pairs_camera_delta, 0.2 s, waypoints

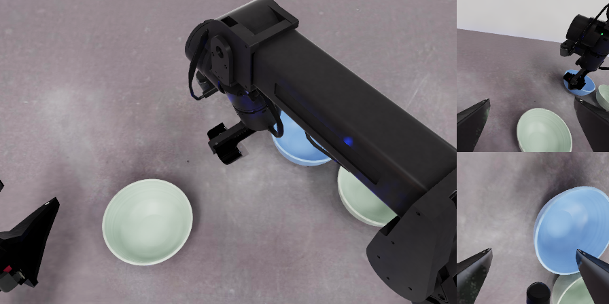R 68 -26 600, 27 32 91, 85 -53 -6, 89. L -224 51 408, 44 -59 67, 89 18 -43, 89. Camera 604, 0 -49 -87

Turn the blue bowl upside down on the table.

R: position x=+0 y=+5 z=+5 rotation rx=-2.2 ry=+1.9 rz=-1.6
